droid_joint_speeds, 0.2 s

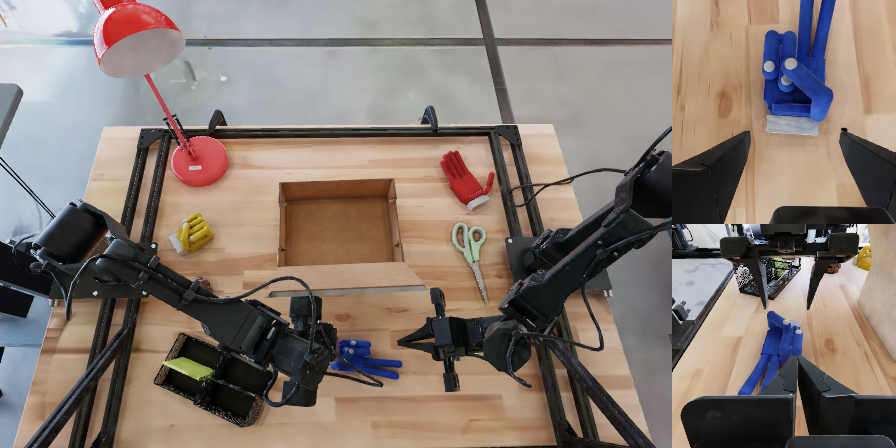R joints 44 88 28 27 37 22, -173 -129 100, -3 90 -44, 100 3 -1, 0. L joints -27 115 78 -26 -13 -20, -182 25 58, -1 -49 -87, -100 6 -3, 65. Camera -253 8 834, 40 -2 -92, -2 -100 1

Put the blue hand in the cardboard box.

[0.00, 0.00, 0.00, 0.00, 0.00, 0.00, 1.00, 0.04, 0.00, -0.07, 0.07, 0.07, 0.06, 0.18]
